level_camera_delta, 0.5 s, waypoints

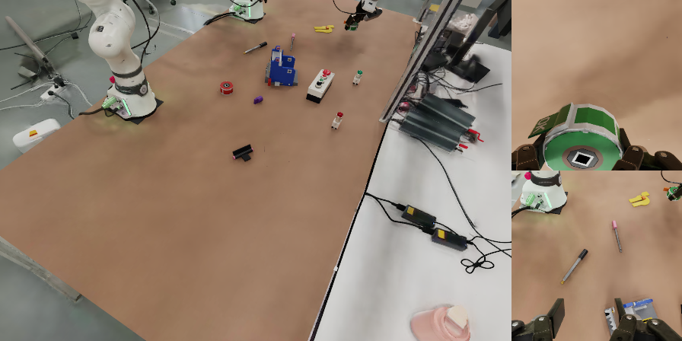R 47 513 1281, 24 80 55, 95 -8 -30, 59. L 627 808 1715, -19 94 27, -80 0 -60, 70. Camera 863, 5 80 60, 100 -6 0

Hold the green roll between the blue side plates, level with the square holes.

R501500501500499500499 L495486503501501501460
